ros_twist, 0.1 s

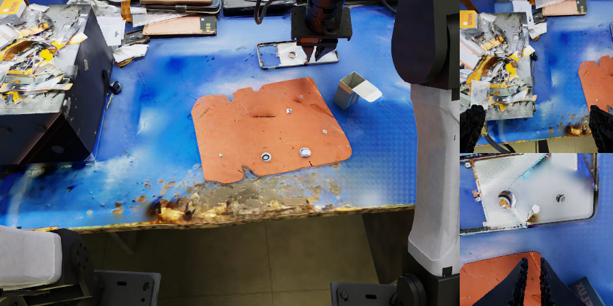R 457 -118 55, 15 -1 -99, 0 -100 1, 14. L 275 273 318, 49 -1 -87, 0 -100 1, 94. Camera -82 -3 545, 53 6 -85, 6 -100 -3

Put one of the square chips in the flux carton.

right_twist: {linear: {x: -0.128, y: 0.060, z: 0.008}, angular: {x: 0.01, y: 0.18, z: -0.10}}
right_gripper: {position: 0.015}
left_twist: {linear: {x: 0.000, y: 0.000, z: 0.000}, angular: {x: 0.00, y: 0.00, z: 0.00}}
left_gripper: {position: 0.094}
